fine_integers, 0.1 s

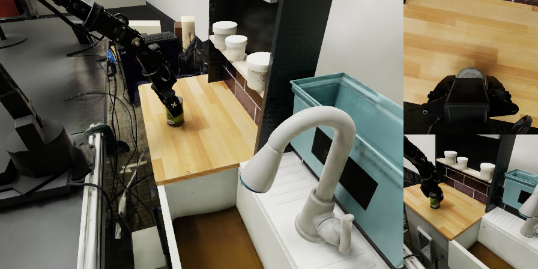R 256 62 50, 33 8 -94, 19 -98 -1, 48. Camera 198 -449 360, 19 77 -61, 96 -26 -4
25625,6153,5036,-30369,-2839,-5304,4800

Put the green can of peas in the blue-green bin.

26178,6221,4488,-30397,-2767,-5249,4800
